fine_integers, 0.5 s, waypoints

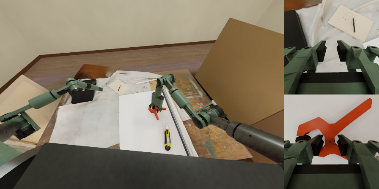R 574 -54 27, 0 0 -100, -57 -82 0, 35. L 705 487 117, 57 -5 -82, -9 -100 -1, 27. Base. Head 5 50. Camera 104 4 778, 65 8 -76, 9 -100 -3
57386,-5390,2713,-29987,9312,84,3511,70481,48712,11650,29742,-1453,9419,2657,0,0,0,868,8730

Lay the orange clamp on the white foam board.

58071,-6988,8411,-30018,9203,-18,3707,70498,48718,11643,29745,-1445,9428,2800,0,0,8,852,8712
